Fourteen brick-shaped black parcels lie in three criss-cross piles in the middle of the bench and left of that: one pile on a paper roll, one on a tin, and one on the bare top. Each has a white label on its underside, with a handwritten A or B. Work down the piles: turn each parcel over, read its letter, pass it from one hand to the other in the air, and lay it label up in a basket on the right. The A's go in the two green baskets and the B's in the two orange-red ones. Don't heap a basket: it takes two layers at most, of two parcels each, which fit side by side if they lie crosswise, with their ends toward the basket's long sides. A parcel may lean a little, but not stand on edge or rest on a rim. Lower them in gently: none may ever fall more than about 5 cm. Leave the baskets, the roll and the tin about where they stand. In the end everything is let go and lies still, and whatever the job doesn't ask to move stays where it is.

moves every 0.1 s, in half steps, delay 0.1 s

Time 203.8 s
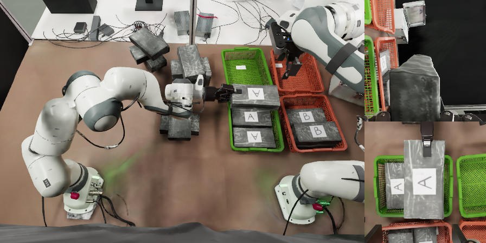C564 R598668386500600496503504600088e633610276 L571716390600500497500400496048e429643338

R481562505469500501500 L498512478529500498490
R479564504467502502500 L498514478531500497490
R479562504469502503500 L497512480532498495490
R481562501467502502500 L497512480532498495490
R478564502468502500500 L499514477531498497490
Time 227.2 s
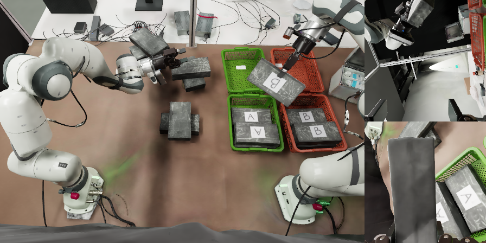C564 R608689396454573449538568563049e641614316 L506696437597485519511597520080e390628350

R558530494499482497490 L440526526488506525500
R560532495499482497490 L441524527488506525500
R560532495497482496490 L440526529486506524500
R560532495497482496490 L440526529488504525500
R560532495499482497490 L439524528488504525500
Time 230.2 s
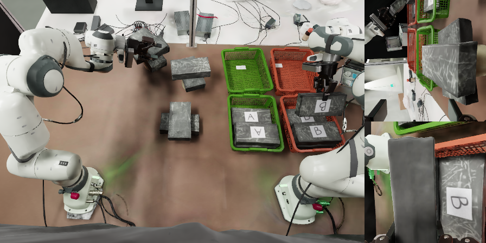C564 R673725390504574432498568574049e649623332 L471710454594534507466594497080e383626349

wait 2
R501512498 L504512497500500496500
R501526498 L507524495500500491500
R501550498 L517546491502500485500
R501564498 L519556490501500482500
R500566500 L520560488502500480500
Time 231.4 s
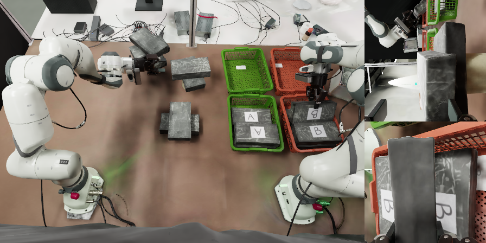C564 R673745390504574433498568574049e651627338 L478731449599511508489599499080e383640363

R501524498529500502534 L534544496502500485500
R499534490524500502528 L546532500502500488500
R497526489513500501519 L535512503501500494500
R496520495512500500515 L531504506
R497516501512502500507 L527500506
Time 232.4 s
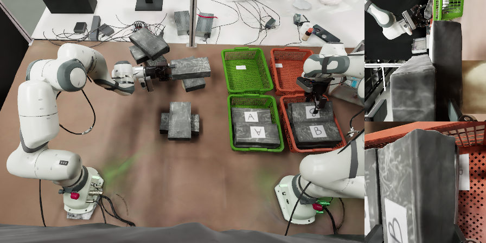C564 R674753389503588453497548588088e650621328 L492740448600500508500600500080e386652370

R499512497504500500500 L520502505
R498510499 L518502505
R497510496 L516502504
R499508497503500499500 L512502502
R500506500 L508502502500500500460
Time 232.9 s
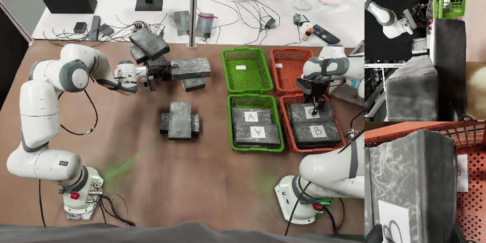C564 R674756389503589455497545589088e650621328 L496740449600500508500600500080e388653371

L503500502500500500460
L501502503500500500460
L501502503500500500460
L502502501500500500460
L502504501500500500460
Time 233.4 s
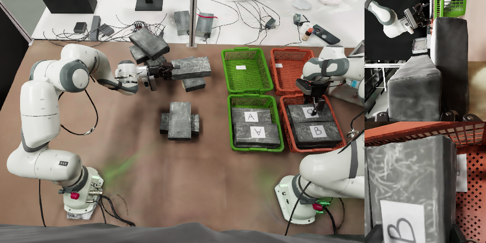C564 R674756389504589455497545589088e650620327 L496740449600500508500600500050e388654371

L503504499500500500460
L503504499500500500460
L503504499
hold
R499486506 L498490499
R499474511 L497476498
R498450520 L496450495504500500490
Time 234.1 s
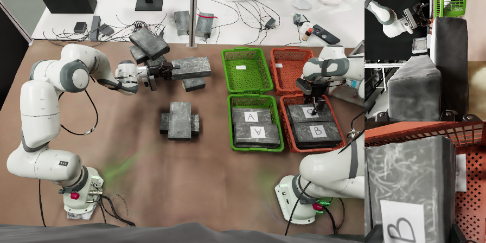C564 R674755390504590456497544590088e650620327 L496739449600500508500600500050e388653370

R496440523 L498428492510500499490
R494432519 L508434482523502499490
R493432512 L519450474532502500490
R481438510501502503500 L528464474534502501490
R465442513503502502500 L529466477534500501490
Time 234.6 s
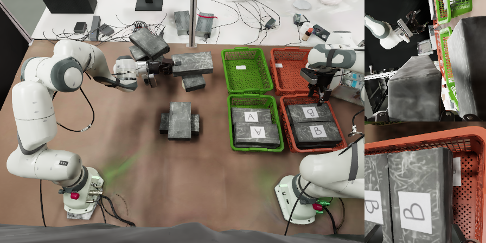C564 R673739394504590456497544590088e648617322 L499727445600500506499598519050e388645366

R452452512503500502500 L532466476535500499490
R444458510504500500500 L534470476535502499490
R444462510506502501500 L536474477535502499490
R446460511506502501500 L536472481537500500490
R444458510506502501500 L539472480537500500490
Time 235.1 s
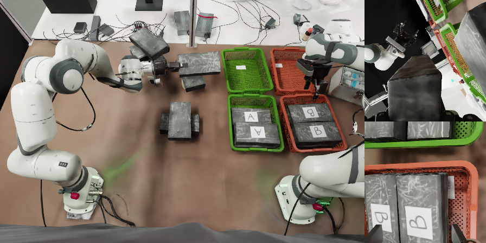C564 R661727398503592461498539592088e644614316 L508720439600498504499586550050e391641363

R444458510506500501500 L540476479534502501490
R443460512505500503500 L540476479535502499490
R446460511505502503500 L538476482535502499490
R445460513506502501500 L539478480535500499490
R446458511 L540476481536500502490
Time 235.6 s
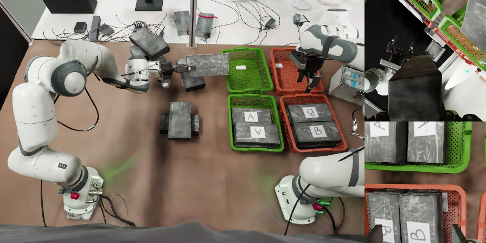C564 R647716401503594467498533594088e640612310 L518716433600498502500565576050e395640360

R444458510504502500500 L540478481537500500490
R445458513505502503500 L539476483535502499490
R446460511506500501500 L537478484535502499490
R444458510506500501500 L537480484534502501490
R443458512506502501500 L539480483534502501490
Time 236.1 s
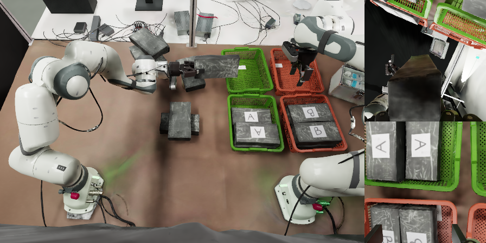C564 R633706404503596472499528596088e637611306 L529712428600499500501536593050e400640358

R446458511505502503500 L537478484535502499490
R447458509503500502500 L534476485535500499490
R444458510506500501500 L534476485537500500490
R443458512506502501500 L530478487537502500490
R444458510506502501500 L525480489535502499490
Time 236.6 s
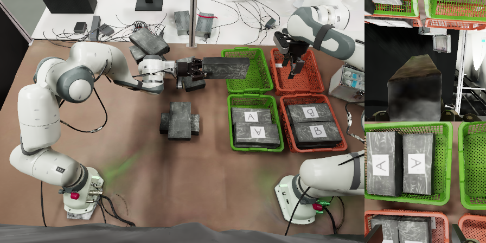C564 R619695407502598479500521598088e635611305 L538708423600501498502503600050e404639356

R446458511503500502500 L515488494535502499490
R445460513503500502500 L512490495538500498490
R443460512503502502500 L507490499555500496490
R443460512506502501500 L502492501571500496490
R445458513 L498494503589500497490
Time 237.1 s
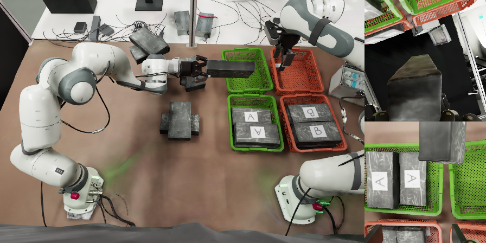C564 R605684410501599484501516599088e633611305 L542706421600501497503461592050e406639355

R445458513504500500500 L500492500601500495490
R447460514504500500500 L501490498604500494490
R447460514506500501500 L500492500606500495490
R447458509504500500500 L497492501590500495490
R447458514504500500500 L498490499571500496490
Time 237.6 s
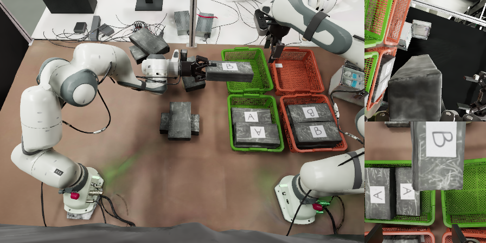C564 R591673413501600490501510600088e632612308 L542707422600501498502403523050e407639354

R445460513504502500500 L498492499536500497490
R447460514506502501500 L498492499508500498490
R452462512 L498490499
R457468511503500499500 L498490499
R466476508503500499500 L497492501
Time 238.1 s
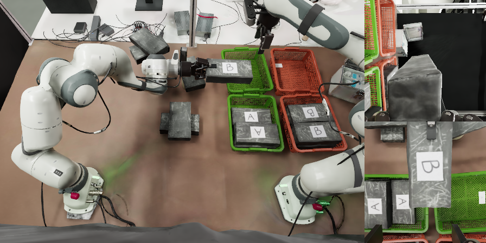C564 R578663416500600496502504600088e629613313 L542706422600501498501400500050e408638353

R481488505 L497492501
R486488501 L500494500
R486488504 L501496498
R481486505502500501500
R485490503
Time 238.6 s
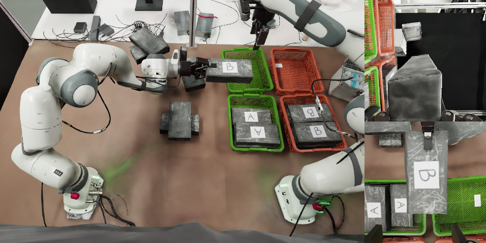C564 R573659417500600498503502600088e628615316 L542705421600500498500400500050e408638353

R487492502
R487492502
R486492504501500498500
R486492504
R490496501
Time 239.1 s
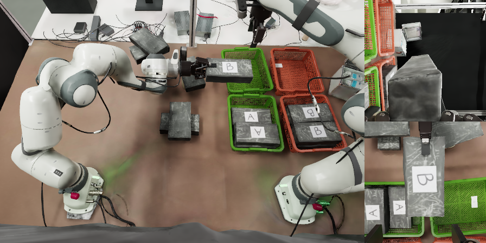C564 R570657418501600500503500600088e627616318 L542705422600500498500400500050e408638353

hold
hold
hold
hold
hold
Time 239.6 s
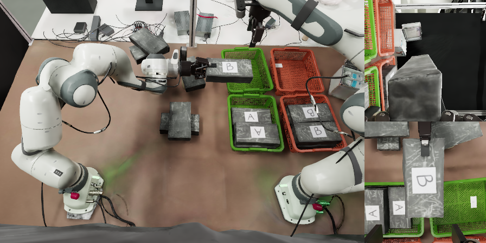C564 R569657418501600500503500600088e626616319 L542705422600500498500400500050e408638353

hold
hold
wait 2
L500498512491498500490
L502496522485496498490
R497506510506498501500 L503492540476494498490
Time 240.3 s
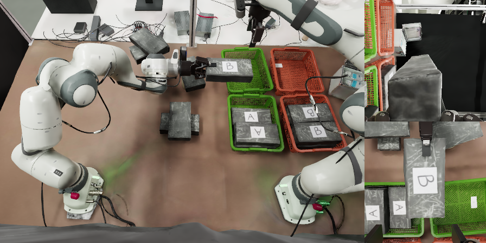C564 R569657418501600499503501600088e626616319 L541705423600500499500400504050e408638353

R493514521512496500500 L504492550470492497490
R490526538522492498500 L504490555467492498490
R487534548529490498500 L505492553467492498490
R484536553531490499500 L505492553469492499490
R486538549529492498500 L505492553467490498490
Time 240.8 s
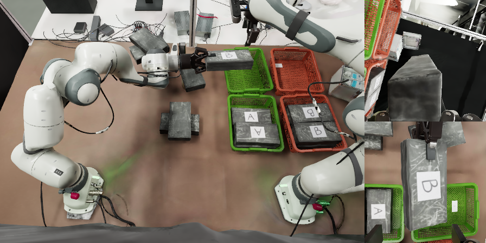C564 R566662427501599516496484599088e626615316 L542702435600498506496406532050e408642356

R487534552529492498500 L504490555467490498490
R487536552531490499500 L505490553468492496490
R486534549531490499500 L505492553468492496490
R486534549531492499500 L505494553467492498490
R486534549529492498500 L505492553466490499490
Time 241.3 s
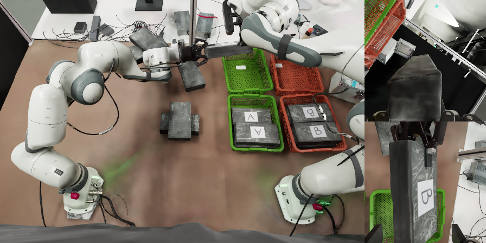C564 R561670441500591541487459590088e627614313 L542699449599497515489421560050e409648359

R485536551529492498500 L505488553469492499490
R488542550523494499500 L506492551469492499490
R491542545516496500500 L504496550469492499490
R494524527507498499500 L505498532481494501490
R496520519 L506500510
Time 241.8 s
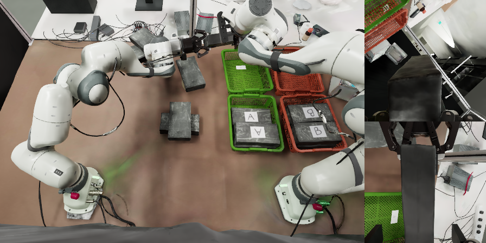C564 R558680453498582557481443580088e627616317 L542697461597501523482441579050e411653361

R497520517 L503504499
R499530522502500501500 L499506502
R497516517 L499502502
R500510509
R499508506
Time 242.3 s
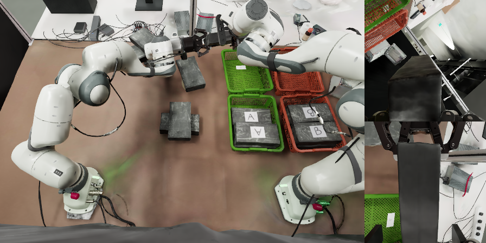C564 R558686457497581558481442579088e626618322 L543697462597501523482442579050e412653361

R500514509
R499514511
R500510509
R500510509
R497510510
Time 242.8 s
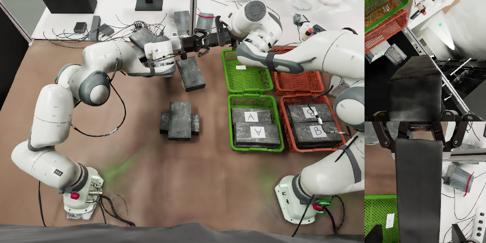C564 R558689459498581558481442580088e626619324 L543697462597502523482442579050e412653361

R497506505502500501460
R499502502502500501460
R500498500500500500460
R501500498500500500460
R501500498500500500460
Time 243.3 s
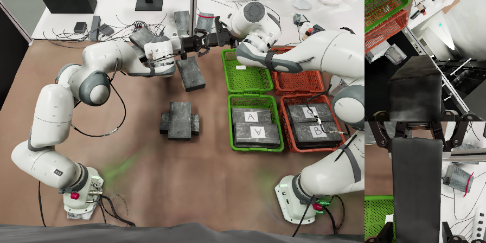C564 R558690460497581559481442579061e625619325 L543697462597502523482442579050e412654361

R499500497500500500460
R499500497500500500460
R499500497500500500460
R499500497500500500460 L499498502501500498530
L499500502501500498530
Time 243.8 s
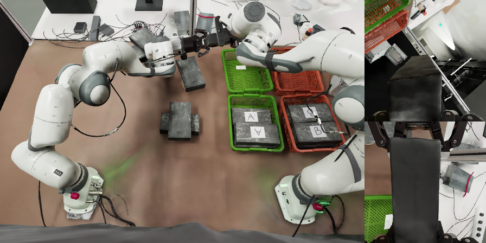C564 R558690460497581559481442579049e625619325 L543697462597502523482442579050e412653361

L485500498501500498530
L472502493500500500523
R503496504 L449502485500502500514
R503496504 L436500480502502501506
R515500506 L426502484505502503500
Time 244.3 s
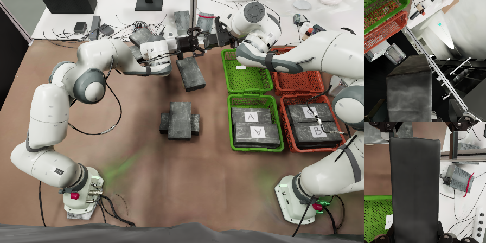C564 R558690460497581558481442579049e626619325 L536696461597501523482442579080e408649361

R527500508 L428504489506502506500
R549504514 L433504497509502508500
R560506515500502500490 L433506501513504510500
R565510518498504499490 L434504504513504510500
R562512521498506499490 L433504506513504510500
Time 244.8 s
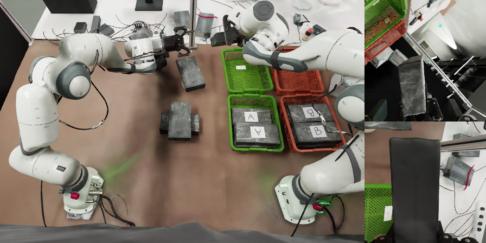C564 R569691463499581559482442580049e628619325 L517696462597504523486434574080e398640359

R557514521 L434504504513504510500
R559516522499504502490 L434506504513504510500
R562518521497506501490 L433506506513504510500
R562516521 L433506506513504510500
R558516519498504499490 L434506504513504510500
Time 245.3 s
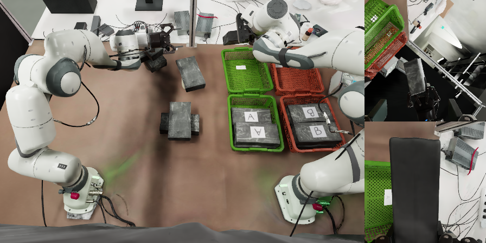C564 R586694469502582557486443581049e632619326 L500696466597510521493425565080e392635357

R560518520499504502490 L434508504513504510500
R561520518499504502490 L434508504513504510500
R559520517499504502490 L434508504513504510500
R560520515498504499490 L434508504513504510500
R559520517498504499490 L434508504513504510500
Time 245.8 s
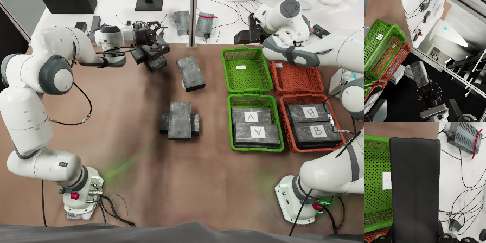C564 R602699473505582556490444582049e635620328 L482697469597515521501417556080e386632355

R562520516500504500490 L434508507513504510500
R562520516499504502490 L434506507513504510500
R561522514499504502490 L435508505513504510500
R558522514498504499490 L434508504513504510500
R560522515 L434508504513504510500
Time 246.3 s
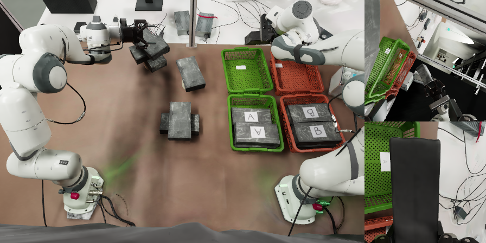C564 R619704477508583555494445583049e639621330 L464697473596520521509411545080e381630355

R561522514500504500490 L433508506513504510500
R564522513499504502490 L434508507513504510500
R560524511497504501490 L436508508513504510500
R558524512 L436506508513504510500
R559522513500504500490 L436508508513504510500
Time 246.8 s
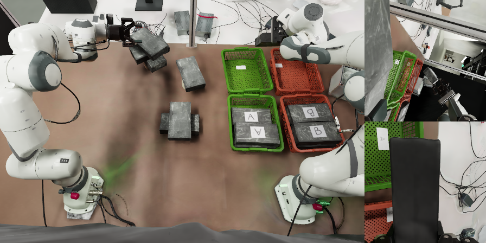C564 R635710480510584554497446584049e643623333 L447698477594525522517407533080e376630355

R561524509 L434508507511504509500
R561524509500504500490 L434508507511504509500
R561524509 L435508509513504510500
R561524509498504499490 L437510510513504510500
R561524506 L437510510513504510500
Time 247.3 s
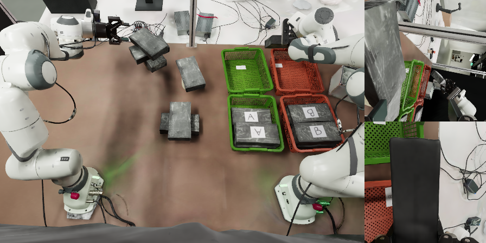C564 R652716481512584553500447585049e648626336 L429699480592530524526406521080e371630355

R561524506498504499490 L435508509511504509500
R536514506 L463506505507504504500
R529512505 L469506503507504504500
R528512504499500502490 L469510506508502507500
R540516502499502502490 L457508508506502506500
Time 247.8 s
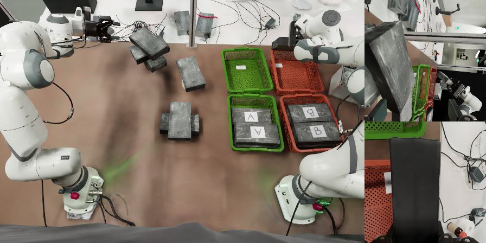C564 R664721482514584552502447585049e651628339 L416699483591533525531406512080e368632356

R525512505 L475504500
R510508503 L497508498
R513506501 L506508497
R522508501500502500490 L502504497
R517508503 L499504497
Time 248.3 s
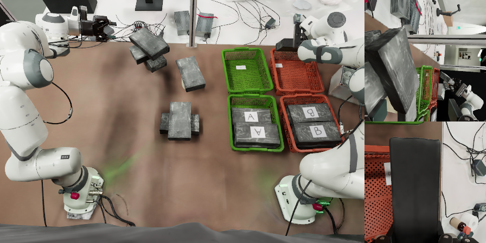C564 R671723482515585551503448585049e654630340 L412700484591534525533406509080e367633357

R509506505 L499504497
R512506502 L501504498
R517506503 L501502498
R514508503
R507504504
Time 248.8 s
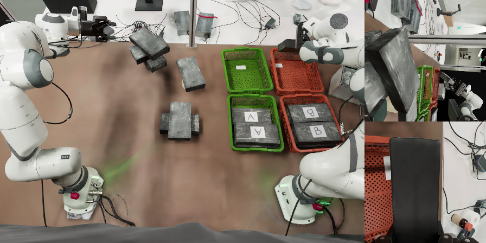C564 R674725482515584551504448585049e655631340 L412700483591534525533406510080e366633357

hold
hold
hold
hold
R500514500503502499490 L502512505502500497500
R500526500504502500490 L502524513504500493500
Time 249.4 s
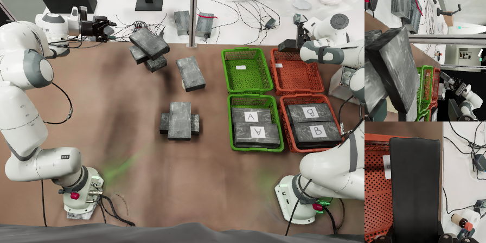C564 R675725483515584552504447585049e655632341 L412700483591534525533406509080e366634358

R499548497510500499490 L504544525503500486500
R499560497514500499490 L505552532504500481500
R500566496517500498490 L506556535506500481500
R499564497514500499490 L506554535506500481500
R501560498514500499490 L506550533505502482500
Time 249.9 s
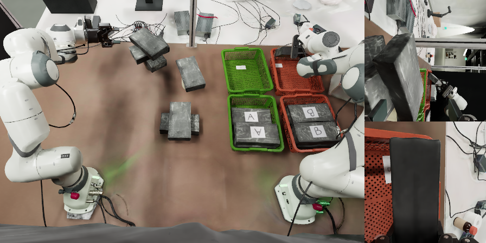C564 R674739482515579560504439579049e654636346 L413713489594521526520402506080e363645366

R501558498515500497490 L506550535505502482500
R497562496514500499490 L506552535505502482500
R497560496513500498490 L508552534506500481500
R503544499507502499490 L524544534504500484500
R502534501 L537536532503500486500
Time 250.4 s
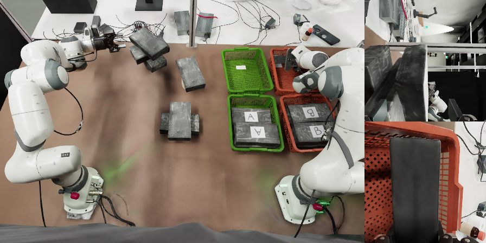C564 R674755481515572568503431572049e645646355 L416727497597505525505400501080e360665375

R504514500501500498517 L551514528501502494500
R508510498501500498516 L551504524
R506520497500500500534 L547496519
R503522502500500500528 L542498515
R502514505500500500519 L529504509
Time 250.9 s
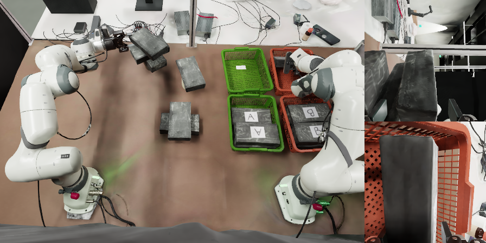C564 R675760481516571569503430571068e643650358 L428730502597501524501400500080e364676379

R500518504500502500515 L512502507501498498460
R500520500500502500507 L500498504501498498460
R499524497500500500505 L499498502501500498460
R500510500 L502500501500500500460
R503506502 L502500501500500500460
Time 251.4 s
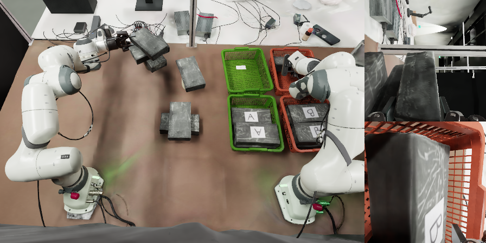C564 R675765481516571569503430571088e642654360 L430731503597500525500400500054e366678379

R502508501 L500502500500500500460
R500516500 L500504500500500500460
R499516502 L500502500500500500460
R501512503
R502506501
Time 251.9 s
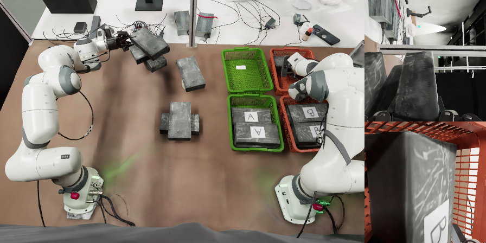C564 R675768482516571569503430572088e642656361 L430730503597500525500400500048e366678379

hold
hold
hold
hold
hold
